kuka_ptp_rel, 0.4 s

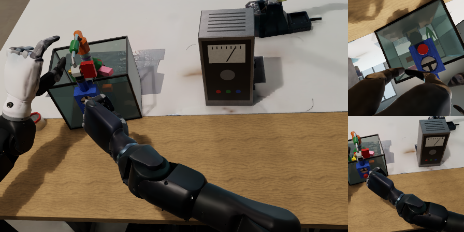R joints -48 -5 64 10 -114 9 13, 481 145 128, 85 29 -44, -11 91 39, 0, tips -19 84 178, -21 115 185, -26 87 129, -44 91 126, -64 96 121. L joints -32 35 -25 19 53 -2 55, 539 237 243, 85 -51 -9, 3 -12 99, 47, tips 10 90 158, 9 164 163, 19 114 109, 37 109 105, 54 114 103. Camera 12 -189 710, 60 23 -76, 19 -97 -14

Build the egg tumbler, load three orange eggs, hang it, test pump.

R: PTP_REL {A1 1.34, A2 3.17, A3 0.59, A4 7.81, A5 -9.03, A6 2.25, A7 -7.39}
L: GRIP(52.4)
